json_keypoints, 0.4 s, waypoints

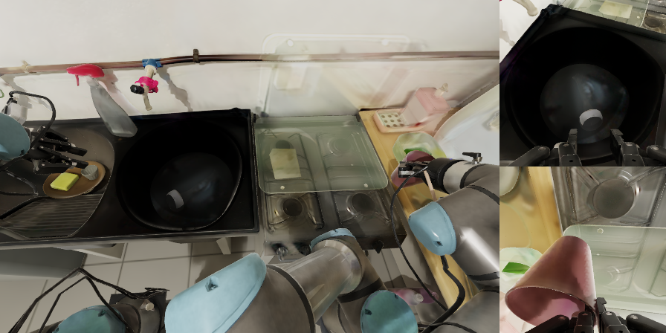R 360 -478 249, 64 -13 -76, 1 99 -15, 7. L 401 425 255, 20 -49 -85, -92 -39 1, 40. Camera 77 -2 745, 50 -5 -86, -5 -100 3
{"right": {"points": [283.4, -462.4, 340.0, 359.5, -491.3, 250.8, 359.9, -464.3, 246.6]}, "left": {"points": [377.7, 483.7, 357.0, 373.7, 413.7, 255.1, 429.1, 437.3, 254.5]}}

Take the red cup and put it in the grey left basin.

{"right": {"points": [280.3, -327.5, 341.9, 358.8, -308.9, 252.5, 348.6, -291.8, 249.3]}, "left": {"points": [394.0, 324.7, 399.9, 371.6, 254.9, 300.4, 430.4, 265.6, 297.6]}}
